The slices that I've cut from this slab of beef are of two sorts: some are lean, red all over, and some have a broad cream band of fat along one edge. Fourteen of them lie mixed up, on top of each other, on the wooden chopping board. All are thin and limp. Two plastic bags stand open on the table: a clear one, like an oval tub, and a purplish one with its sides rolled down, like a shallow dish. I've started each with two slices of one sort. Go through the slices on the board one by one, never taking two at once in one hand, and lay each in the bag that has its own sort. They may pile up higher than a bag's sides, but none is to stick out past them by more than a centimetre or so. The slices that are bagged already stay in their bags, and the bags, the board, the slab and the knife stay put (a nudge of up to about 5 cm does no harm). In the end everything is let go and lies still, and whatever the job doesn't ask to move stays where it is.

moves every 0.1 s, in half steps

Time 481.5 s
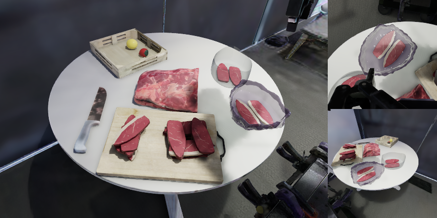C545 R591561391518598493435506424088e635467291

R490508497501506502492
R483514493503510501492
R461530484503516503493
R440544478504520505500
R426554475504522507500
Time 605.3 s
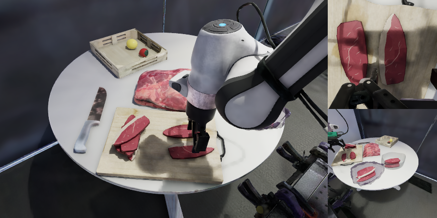C545 R527629347499600499510500400080e599480312

R504500501
R505500502
R504498501
hold
hold
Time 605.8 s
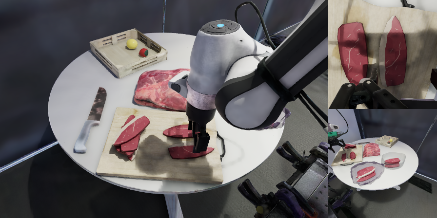C545 R528630347501600500510500401080e599480311

hold
hold
hold
hold
R501520508500498500491
R501540515500496500491
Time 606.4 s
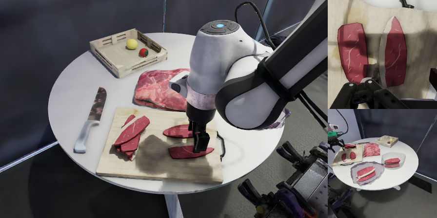C545 R528630347501600500510500400074e598480312

R498540513500496500494
R494550513499494503500
R489552512499494504500
R487552513500494506500
R487540513502494506500
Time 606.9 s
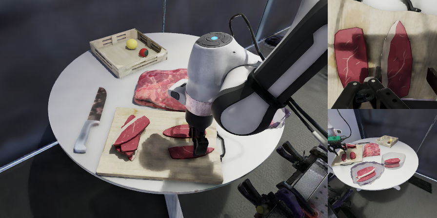C545 R529638348504600499511499401071e595484315

R489536510502494506500
R488530508502494506500
R487528506500496506500
R487528506500496506500
R487528506501496508500
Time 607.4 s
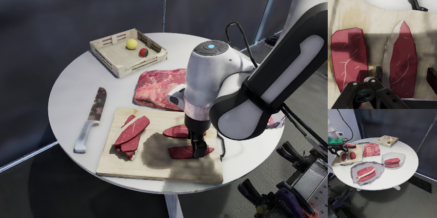C545 R529642349504600499512499401071e592487318

R489528506503496508500
R489526506502496506500
R491520505502496506500
R489514506502496506500
R489508506503496508500
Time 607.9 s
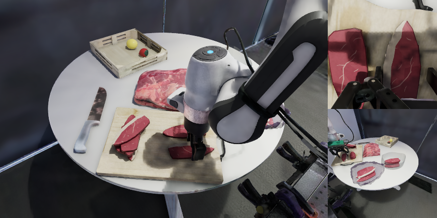C545 R529645349504600499512499401071e590489319

R489506504503496508500
R491506503500498506500
R491506503500498506500
R494506502
R496504501
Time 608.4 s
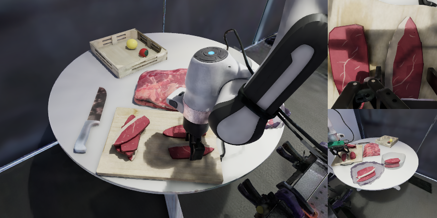C545 R528646350501600500513500401071e590489319

hold
hold
hold
hold
R501498496
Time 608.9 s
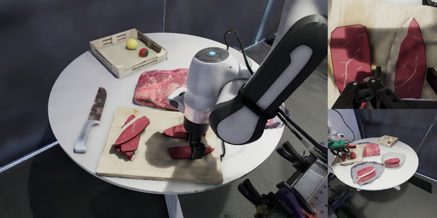C545 R528646350501600500514500401071e590490320

R500498494
R500498494
R501498496
hold
hold
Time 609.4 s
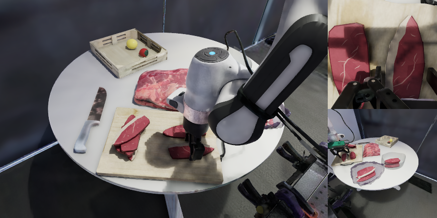C545 R527646350500600500513499401071e590490320

hold
R502500499500500500460
R502498499500500500460
R502498499500500500460
R502498499500500500470
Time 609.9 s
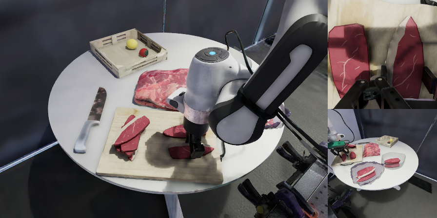C545 R527646350501600499513499401056e590490320

R502498499502500499471
R502498499502500499471
R502498499502500499471
hold
hold
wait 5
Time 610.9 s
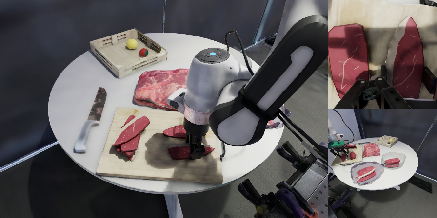C545 R528646349501600500514500401056e590489319

hold
R499486503
R499476503
R501448504
R506426504
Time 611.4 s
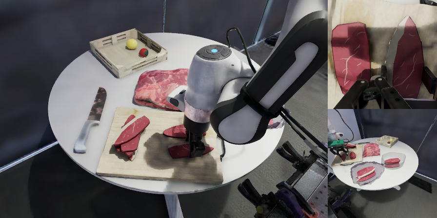C545 R527643350500600501514501401056e592487318

R515408507497506499490
R524400509497512497490
R537402515495524498490
R546408518495532498490
R559424524495542498490
